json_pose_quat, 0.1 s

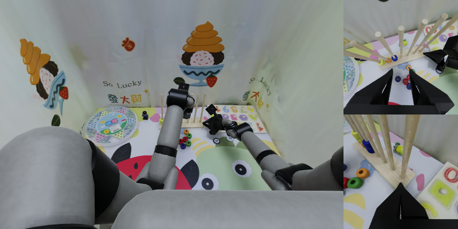R 617 -115 23, 55 58 -60, 73 -69 0, 0. L 571 23 162, 57 -12 -81, -24 -97 -3, 39. Base. Camera 64 58 674, 69 1 -72, 1 -100 0
{"right": {"position": [0.617, -0.115, 0.023], "rotation": [0.174, -0.822, -0.354, -0.410], "gripper": 0.000}, "left": {"position": [0.571, 0.023, 0.162], "rotation": [0.022, 0.944, -0.119, 0.307], "gripper": 0.039}, "base": [0.000, 0.000, 0.000]}

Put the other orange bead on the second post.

{"left": {"position": [0.568, 0.013, 0.144], "rotation": [0.017, 0.949, -0.084, 0.305], "gripper": 0.040}}
